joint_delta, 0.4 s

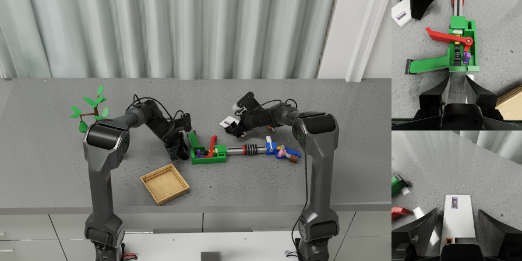R joints 10 111 -66 75 28 -96, 445 -109 20, 50 55 -67, 73 -68 -1, 77. L joints -21 101 -67 -37 55 89, 310 77 25, 3 -50 -87, -100 -6 0, 29. Camera -653 64 1065, 71 -2 -70, -2 -100 0

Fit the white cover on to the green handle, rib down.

R500509499503499490501 L500500500500500500501
